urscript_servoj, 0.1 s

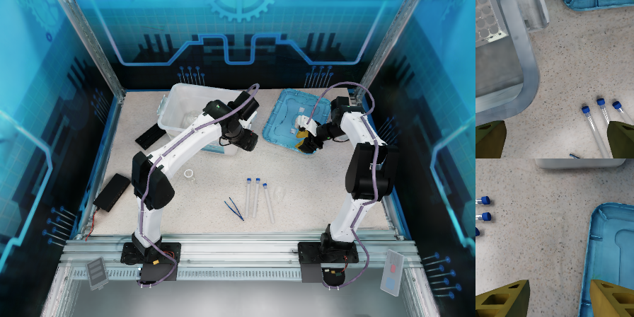R joints -5 109 84 -59 -43 -81, 383 -226 132, 15 68 -72, 98 -20 1, 40. L joints -44 114 115 -69 -5 -15, 343 -3 202, 33 -18 -93, -47 -88 0, 70. Camera -165 2 959, 50 0 -87, 0 -100 0
servoj([-0.0948, 1.8948, 1.4669, -1.0319, -0.7555, -1.4105]) # right
rq_move(144) # right
servoj([-0.7610, 1.9940, 2.0067, -1.2078, -0.0892, -0.2539]) # left
rq_move(64) # left

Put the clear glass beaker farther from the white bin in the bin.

servoj([-0.8382, 1.9846, 2.0064, -1.2679, -0.1017, -0.3097]) # left
